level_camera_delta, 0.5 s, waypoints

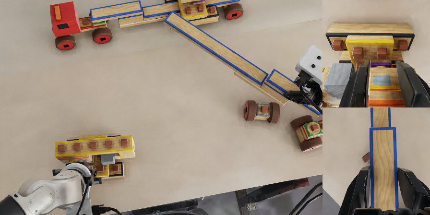R 269 743 287, -46 83 31, 58 2 81, 31. L -167 847 135, -2 95 31, -100 1 -8, 30. Camera 929, 0 95 32, 100 0 0

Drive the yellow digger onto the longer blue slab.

R499499501501499500469 L500514502500500500499
